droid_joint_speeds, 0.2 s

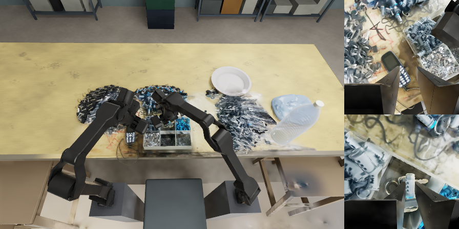R joints 43 139 124 -66 5 15, 379 32 48, 18 6 -98, 47 -88 4, 10. L joints -21 82 70 -55 -1 9, 309 197 164, 38 -13 -92, -48 -87 -8, 22. Camera -121 38 908, 53 -3 -85, -2 -100 2

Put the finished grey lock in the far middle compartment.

[-0.02, 0.05, -0.10, 0.11, -0.03, -0.05, 0.94, 0.00, 0.00, 0.00, 0.00, 0.00, 0.00, 0.74]
